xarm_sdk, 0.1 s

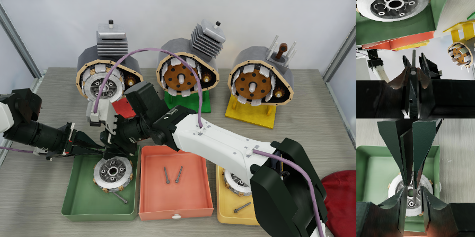R 332 188 133, -6 88 -47, 100 7 0, 18. L 328 217 137, 10 -69 -72, 97 -9 21, 9. Camera 4 0 709, 60 1 -80, 2 -100 0
right.set_servo_cartesian([331.7, 187.6, 132.7, -179.8, -61.9, 93.7])
right.set_gripper_position(167)
left.set_servo_cartesian([328.4, 216.7, 136.5, 163.4, 41.3, 73.7])
left.set_gripper_position(84)

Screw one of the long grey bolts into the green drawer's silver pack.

right.set_servo_cartesian([332.0, 161.9, 142.2, -179.1, -61.9, 92.9])
right.set_gripper_position(168)
left.set_servo_cartesian([328.3, 216.9, 136.5, 163.4, 41.2, 73.7])
left.set_gripper_position(0)
